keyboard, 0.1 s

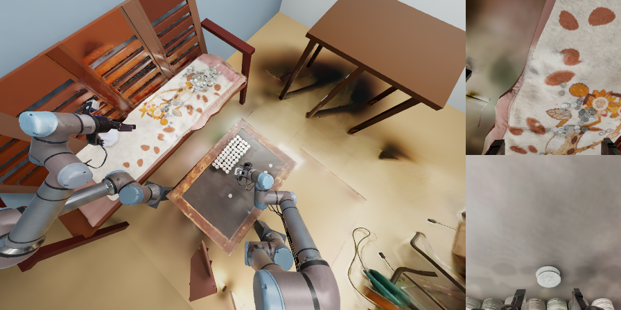R 41 951 141, -43 84 34, -63 0 -78, 45. L -554 637 331, 16 87 46, -94 -1 33, 88. Camera 989, 0 97 25, 100 0 0

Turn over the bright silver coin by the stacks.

R> f2 i1 j1
